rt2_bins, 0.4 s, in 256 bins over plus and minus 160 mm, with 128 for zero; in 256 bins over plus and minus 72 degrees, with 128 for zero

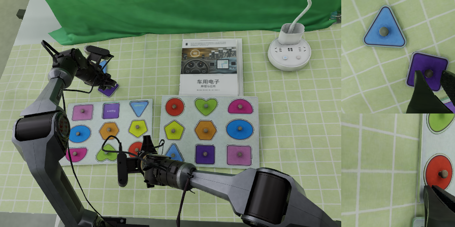R 218 186 20, 34 34 -88, 92 8 39, 4. L 475 349 34, 24 -8 -97, -34 -94 -1, 31. Camera 1 -5 837, 41 13 -90, 6 -99 -12

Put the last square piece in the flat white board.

0 128 128 128 127 128 128 244 125 126 117 128 129 129 187
